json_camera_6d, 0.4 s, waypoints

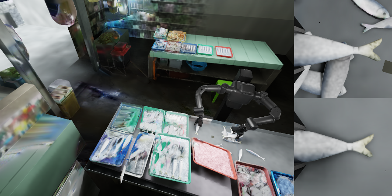R 712 397 2019, -5 80 60, -94 -23 24, 55. L 1106 478 1803, -16 70 69, -1 -70 71, 56. Camera 1717, 0 -71 -71
{"right": {"position": [0.712, 0.397, 2.019], "rotation": [-0.330, 0.553, -0.765, -0.943, -0.235, 0.238], "gripper": 0.055}, "left": {"position": [1.106, 0.478, 1.803], "rotation": [-0.987, -0.108, -0.118, -0.008, -0.704, 0.710], "gripper": 0.056}}

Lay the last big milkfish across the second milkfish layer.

{"right": {"position": [0.728, 0.365, 1.967], "rotation": [-0.329, 0.546, -0.770, -0.943, -0.233, 0.238], "gripper": 0.050}, "left": {"position": [1.052, 0.500, 1.831], "rotation": [-0.950, -0.301, 0.081, 0.273, -0.680, 0.680], "gripper": 0.052}}
